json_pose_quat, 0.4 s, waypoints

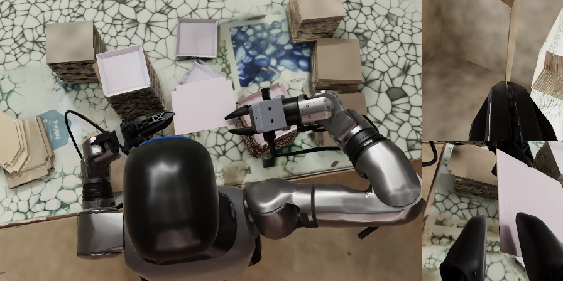R 159 -105 234, 9 90 -43, 96 4 28, 20. L 205 7 199, 22 -94 25, -21 -30 -93, 0. Camera -48 -30 948, 25 -4 -97, -17 -99 0
{"right": {"position": [0.159, -0.105, 0.234], "rotation": [0.293, -0.530, -0.659, -0.446], "gripper": 0.020}, "left": {"position": [0.205, 0.007, 0.199], "rotation": [0.016, 0.152, -0.593, 0.790], "gripper": 0.000}}

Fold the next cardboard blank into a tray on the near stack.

{"right": {"position": [0.147, -0.114, 0.279], "rotation": [0.279, -0.563, -0.642, -0.441], "gripper": 0.021}, "left": {"position": [0.200, 0.024, 0.212], "rotation": [0.152, 0.133, -0.550, 0.810]}}
